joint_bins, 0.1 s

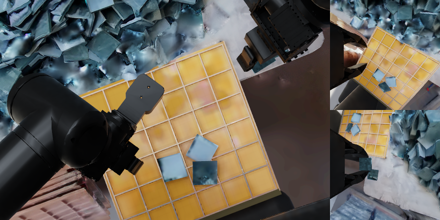R joints -32 -38 55 -80 -99 61 -47, 348 -223 65, 2 0 -100, 18 -98 0, 46. L joints -39 28 -76 -94 68 77 29, 277 95 55, 3 -1 -100, -85 -53 -2, 58. Camera 165 43 1002, 16 -6 -99, -37 -93 0

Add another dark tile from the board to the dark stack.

128 127 127 134 130 126 132 111 120 120 107 124 113 126 112 160
